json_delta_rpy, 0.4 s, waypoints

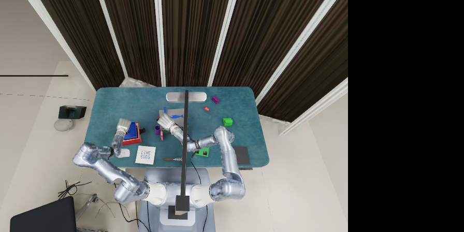R 450 95 182, 8 20 -98, 58 79 21, 98, tips -29 71 129, -37 156 134, -34 78 77, -48 82 64, -65 81 58. L 436 369 105, 0 0 -100, 99 -15 0, 28, tips -5 99 115, 12 119 146, 13 81 72, 32 79 72, 49 80 66. Camera -114 24 1347, 48 1 -88, 2 -100 0

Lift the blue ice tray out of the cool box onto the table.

{"right": {"position": {"x": -11.3, "y": -15.0, "z": -16.6}, "rotation": {"roll": -7.4, "pitch": -9.1, "yaw": 11.9}, "grip": 0.70, "thumb": {"thumb_x": 1.7, "thumb_y": 10.7, "thumb_z": -5.7}, "index": {"index_x": -1.5, "index_y": -11.1, "index_z": 1.3}}, "left": {"position": {"x": -29.9, "y": 73.7, "z": 10.9}, "rotation": {"roll": -1.1, "pitch": -0.9, "yaw": 3.9}, "grip": 0.00, "index": {"index_x": 0.0, "index_y": -0.5, "index_z": -0.1}}}
